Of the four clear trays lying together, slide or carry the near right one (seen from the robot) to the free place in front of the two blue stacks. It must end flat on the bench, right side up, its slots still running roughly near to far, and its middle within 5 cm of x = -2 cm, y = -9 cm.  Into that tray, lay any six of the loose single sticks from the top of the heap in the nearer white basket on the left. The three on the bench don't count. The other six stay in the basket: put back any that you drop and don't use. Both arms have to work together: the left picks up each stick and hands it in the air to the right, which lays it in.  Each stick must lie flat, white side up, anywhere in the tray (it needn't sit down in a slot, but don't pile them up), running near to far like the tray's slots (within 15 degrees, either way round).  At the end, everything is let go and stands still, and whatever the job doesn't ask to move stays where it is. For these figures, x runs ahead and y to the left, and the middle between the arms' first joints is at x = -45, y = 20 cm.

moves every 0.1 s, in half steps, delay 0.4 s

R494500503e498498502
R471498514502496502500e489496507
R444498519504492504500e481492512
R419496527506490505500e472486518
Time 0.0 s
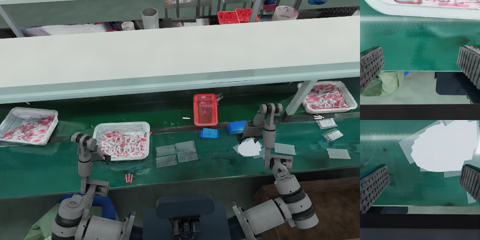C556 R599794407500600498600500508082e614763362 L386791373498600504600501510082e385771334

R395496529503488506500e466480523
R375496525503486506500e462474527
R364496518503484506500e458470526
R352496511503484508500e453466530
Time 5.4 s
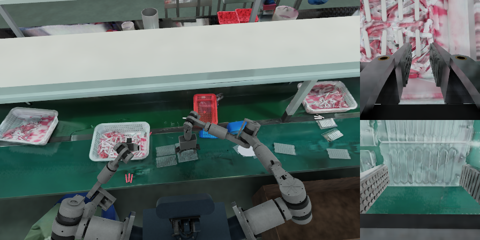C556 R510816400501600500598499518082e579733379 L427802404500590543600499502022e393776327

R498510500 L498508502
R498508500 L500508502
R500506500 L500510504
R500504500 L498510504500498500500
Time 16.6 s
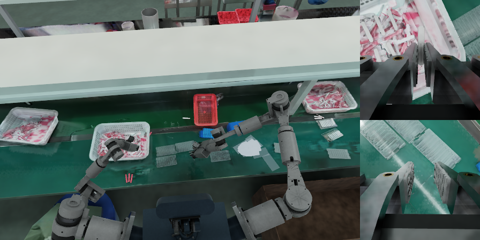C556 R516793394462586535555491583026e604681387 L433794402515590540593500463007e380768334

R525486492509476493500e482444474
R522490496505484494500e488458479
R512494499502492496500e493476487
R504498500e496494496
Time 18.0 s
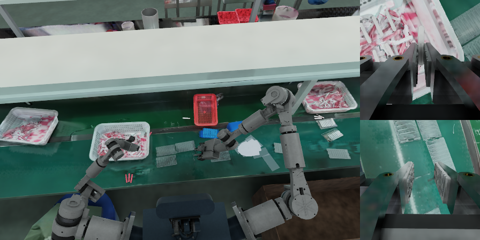C556 R521787389456585530518476595026e595655378 L435794402517590539591500459007e381767336

L671480471513582511500e562428572
L652484465513576511500e563422566
L634486463515572511500e561420558
L607490467513562511500e558426547
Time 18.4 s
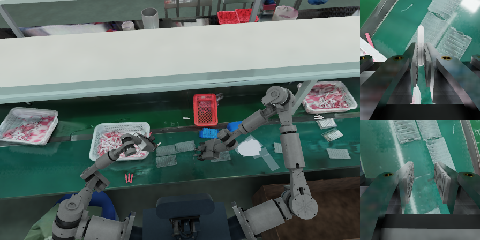C556 R521787389456585530518476595026e595655378 L472790401533589531553510416007e390756349

L580492475511548509500e549436534
L558494481509536507500e538448523
L533498491506520505500e523468514
L510498499502506502500e510488505
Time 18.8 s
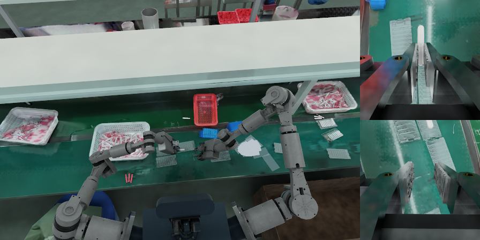C556 R521787389456585530518476595026e595655378 L502787392540590519500521402007e402742361

hold
hold
hold
hold
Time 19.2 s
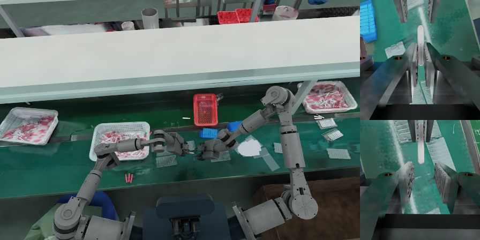C556 R521787389456585530518476595026e595655378 L510787390540590516483524405007e408734365

R496500502500500500495
R490500501500500500495
R490500499
R492500499
R492502501
R492502501
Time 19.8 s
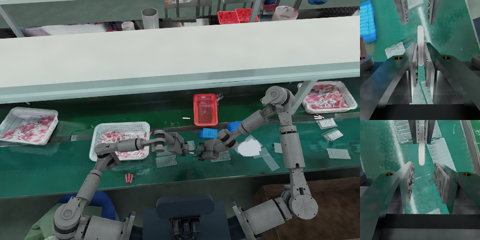C556 R521788389456585530517475595023e595655378 L510787390540590516483524405007e408733365

R494500499
R494500499
R494500499
R494500499
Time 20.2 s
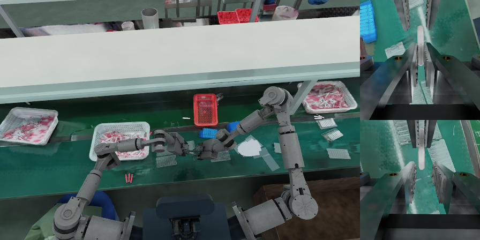C556 R519788389456585530517475595021e593656378 L510787390540590516483524405007e408733365

R496500500
R496500502
R494500501
R494500499
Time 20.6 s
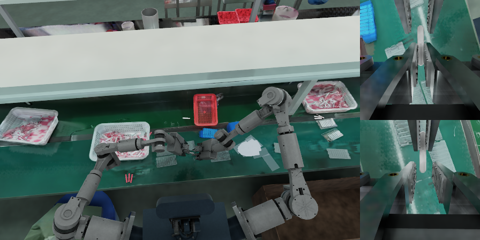C556 R518788389456585530517475595021e592656378 L510787390540590516483524405007e408733365

R496500500
R496500500
R496500500500500500495
R496502500500500500495
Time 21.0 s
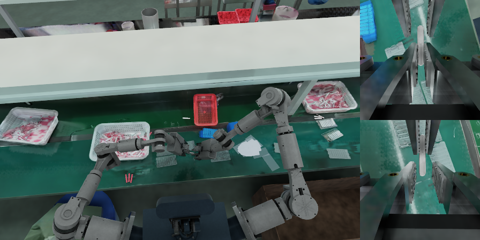C556 R517788389456585530518475595021e591656378 L510787390540590516483524405007e408733365

R496500502500500500493
R498500500500500500494e490494495
R500500500500500500495
R500500500500498500495
